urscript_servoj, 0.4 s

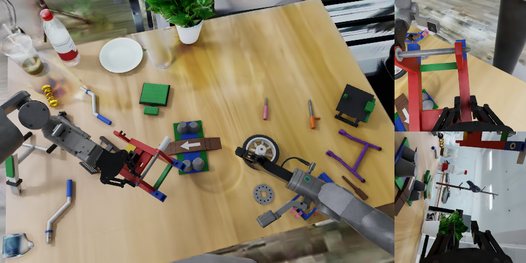R joints 36 49 -80 -80 -60 -10 -43, 422 -57 139, 42 91 0, -23 11 97, 26. L joints -65 66 90 -83 -47 -30 -80, 316 193 169, -33 -80 -50, -89 44 -13, 16. Camera 123 25 878, 43 4 -90, 10 -100 0
servoj([0.6199, 0.8532, -1.3966, -1.3993, -1.0524, -0.1779, -0.7541]) # right
rq_move(163) # right
servoj([-1.1266, 1.1524, 1.5643, -1.4421, -0.8279, -0.5226, -1.3904]) # left
rq_move(199) # left

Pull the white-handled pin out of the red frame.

servoj([0.6401, 0.8439, -1.4032, -1.3702, -1.1075, -0.1924, -0.7850]) # right
rq_move(141) # right
servoj([-1.2233, 1.0992, 1.6427, -1.4709, -0.6036, -0.6254, -1.3902]) # left
rq_move(255) # left
